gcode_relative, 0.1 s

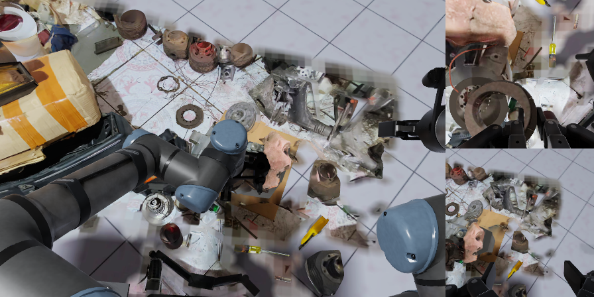R 373 -362 666, 44 -2 -90, 1 -100 3, 87. L 353 -15 326, 1 0 -100, -100 0 -1, 20. Camera 11 -25 1280, 43 3 -90, 8 -100 1

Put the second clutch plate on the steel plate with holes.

T2 G91 G1 X-0.6 Y0.2 Z1.3 A0.0 B0.0 C0.0 S0.0
